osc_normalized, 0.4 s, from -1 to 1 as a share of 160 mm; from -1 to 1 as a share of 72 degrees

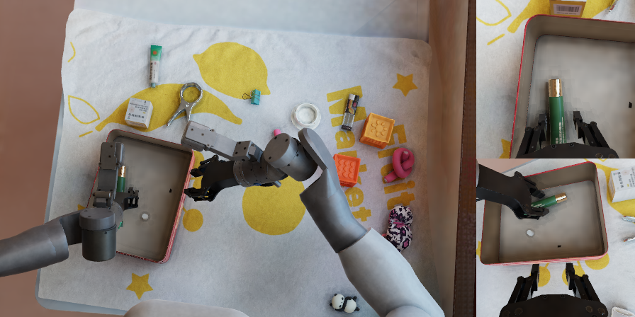R 346 86 113, -13 68 -72, 95 -12 -28, 36. L 319 241 28, 43 8 -90, 9 -99 -4, 37. Camera 146 -32 1366, 20 3 -98, 14 -99 0

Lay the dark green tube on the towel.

[-0.001, 0.001, 0.001, 0.000, -0.001, 0.000, -0.01, -0.001, 0.002, -0.013, -0.001, -0.002, -0.002, 1.00]
